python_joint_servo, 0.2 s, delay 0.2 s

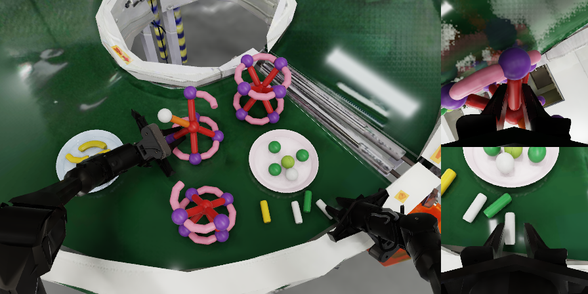R joints -26 81 -28 53 37 79, 269 -299 44, 49 31 -82, 55 -83 1, 26. L joints -12 125 -67 64 -45 -9, 486 61 47, 58 -73 -35, 79 42 44, 17. Camera 52 -24 838, 44 -2 -90, -6 -100 -1
right.servo_j([-0.454, 1.405, -0.489, 0.929, 0.653, 1.385])
right.gripper.move(0.026)
left.servo_j([-0.210, 2.179, -1.174, 1.118, -0.785, -0.154])
left.gripper.move(0.017)

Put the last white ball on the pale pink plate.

right.servo_j([-0.407, 1.389, -0.562, 0.897, 0.690, 1.324])
left.gripper.move(0.000)
